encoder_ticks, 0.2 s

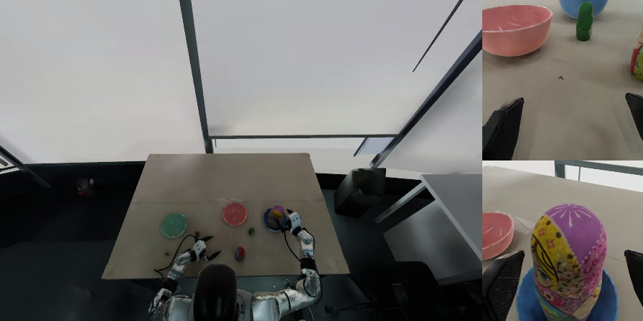R joints -30 -66 19 26 62 4 40, 388 -272 150, 85 48 -24, 49 -87 -1, 81. L joints -8 38 -16 1 -26 -2 -42, 277 63 42, 50 -84 -20, -86 -51 2, 81. Camera -46 -45 1077, 65 -2 -76, -1 -100 2
1711,1294,2260,2349,2755,2092,2501,81,1958,2479,1867,2056,1757,2028,1575,81

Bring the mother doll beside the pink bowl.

1664,1331,2290,2386,2724,2102,2496,81,1958,2479,1867,2056,1757,2028,1575,82
